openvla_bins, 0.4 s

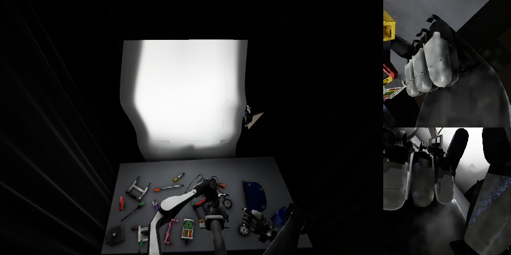R 297 430 941, -33 -93 -18, 66 -9 -75, 23, tips 31 99 74, 33 50 79, 25 75 10, 40 75 -2, 55 74 -17. L 125 524 1098, -53 63 57, 47 78 -42, 16, tips 35 -93 67, 35 -51 70, 16 -73 11, 30 -72 -4, 44 -72 -18. Camera 1193, -2 -71 -71

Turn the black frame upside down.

128 128 128 128 128 128 75 128 128 128 128 128 128 128 128 128 128 128 128 128 128 128 128 130 130 128 128 128 0 128 128 128 128 128 128 128 128 128 128 128 128 128 128 128
